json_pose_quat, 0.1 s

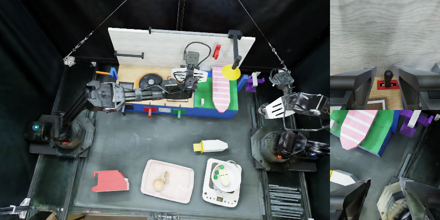R 100 -347 265, 36 20 -91, 42 -91 -3, 45. L 322 -58 186, 88 -6 -47, -6 -100 1, 26. Camera -230 26 990, 38 1 -93, 6 -100 1
{"right": {"position": [0.100, -0.347, 0.265], "rotation": [0.060, -0.955, -0.209, -0.200], "gripper": 0.045}, "left": {"position": [0.322, -0.058, 0.186], "rotation": [0.023, 0.858, -0.024, 0.513], "gripper": 0.026}}

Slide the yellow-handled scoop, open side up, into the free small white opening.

{"right": {"position": [0.071, -0.334, 0.267], "rotation": [0.052, -0.950, -0.246, -0.185], "gripper": 0.054}, "left": {"position": [0.272, -0.065, 0.215], "rotation": [0.053, 0.842, -0.069, 0.532], "gripper": 0.027}}
